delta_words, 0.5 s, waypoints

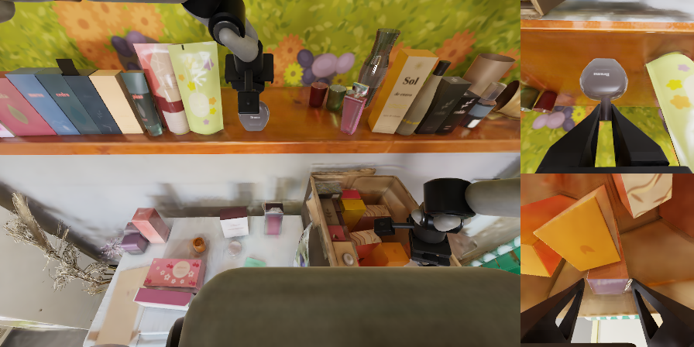R 422 508 205, 33 94 -13, 38 0 93, 73. L -21 219 490, 1 87 50, -100 1 0, 17. Base. Camera 671, 0 72 69, 100 0 0

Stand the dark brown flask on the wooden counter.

R right 2 down 10 tipaway 0 open 1 L right 0 tipaway 0 close 15 B500500500
